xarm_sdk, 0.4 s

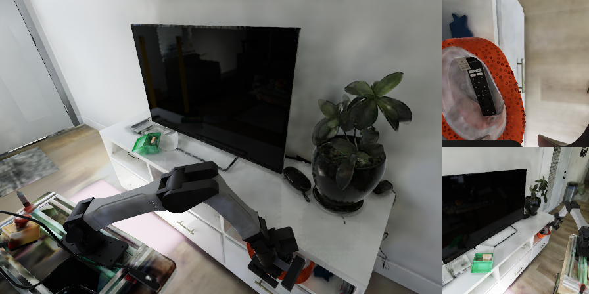R 236 -430 -67, 22 -19 -96, -90 34 -28, 62. Camera -215 -507 711, 77 34 -55, 36 -93 -7
arm.set_servo_cartesian([235.6, -429.6, -66.7, -163.9, -5.5, -112.0])
arm.set_gripper_position(716)

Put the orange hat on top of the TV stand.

arm.set_servo_cartesian([254.0, -431.9, -122.4, -164.0, -5.4, -109.9])
arm.set_gripper_position(710)
